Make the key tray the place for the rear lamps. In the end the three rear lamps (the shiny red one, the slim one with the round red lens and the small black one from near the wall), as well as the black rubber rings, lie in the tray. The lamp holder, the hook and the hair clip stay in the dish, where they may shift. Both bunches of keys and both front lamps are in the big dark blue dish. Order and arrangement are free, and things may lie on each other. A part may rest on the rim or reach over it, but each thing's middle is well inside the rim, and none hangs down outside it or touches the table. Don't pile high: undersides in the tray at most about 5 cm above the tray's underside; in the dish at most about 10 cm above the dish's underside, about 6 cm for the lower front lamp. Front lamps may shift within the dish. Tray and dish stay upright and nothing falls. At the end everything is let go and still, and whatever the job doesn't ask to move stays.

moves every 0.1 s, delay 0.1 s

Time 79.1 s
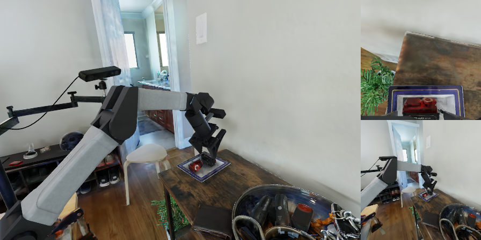C519 R523594408541587527562495421074

R497505498
R498504499
R498491499500500500500
R497477497
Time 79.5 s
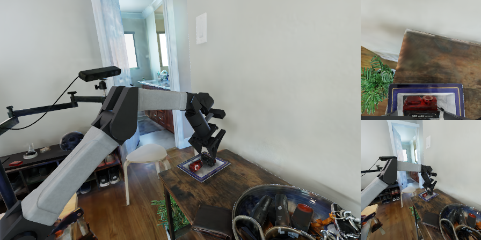C519 R522594407540588525562495422074

R497458495502500498500
R498441494503499497500
R504444482503499496470
R510447470504499495470
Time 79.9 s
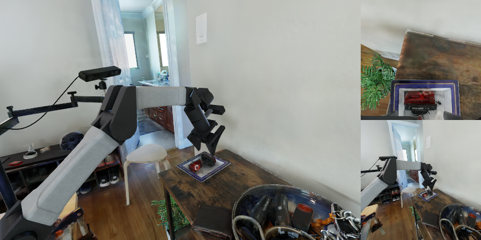C519 R521588406539588525562494422067

R513456463504498495484
R519469456504498495505
R526479457504497494500
R526486459505496494500
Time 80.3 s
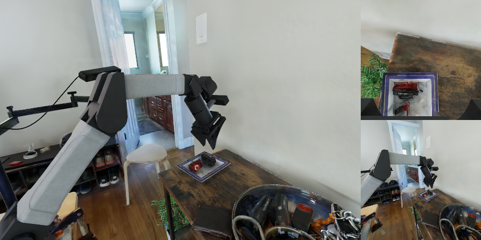C519 R524579395541588525561494421044

R520486475505496494500
R519483477506495493500
R522478475506495491500
R523478469506494491500
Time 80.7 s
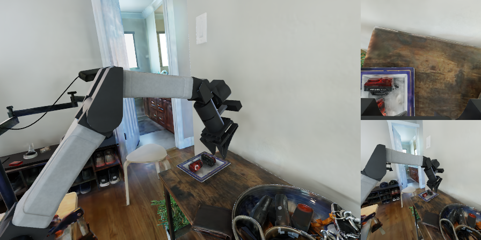C519 R530581383542588524561493421044

R520477476506495492500
R523478472506496491500
R522480470505495492500
R522482465505495492500
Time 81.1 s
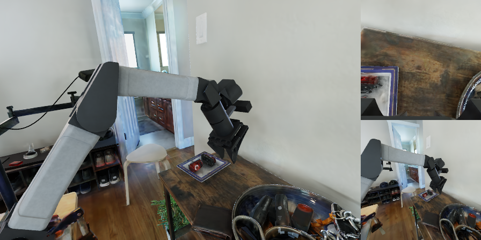C519 R535580374544586527562493422044

R517481474505495493500
R519481471505496492500
R519480470505495492500
R521480466505495491500
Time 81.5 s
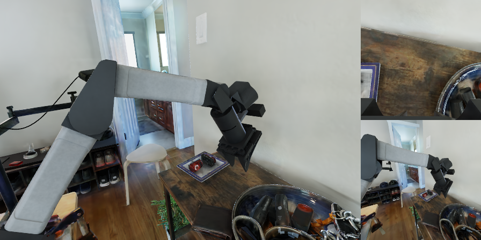C519 R541580363545585529562494422044

R516480475504495492500
R518480471504495492500
R519481469504495492500
R522481465504494491500
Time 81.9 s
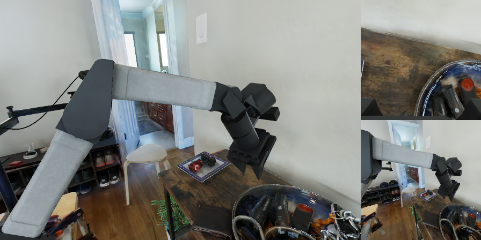C519 R546580353546583531563494423044

R519481474503495491500
R521482471503495491500
R524483471503495491500
R527484467504495491500
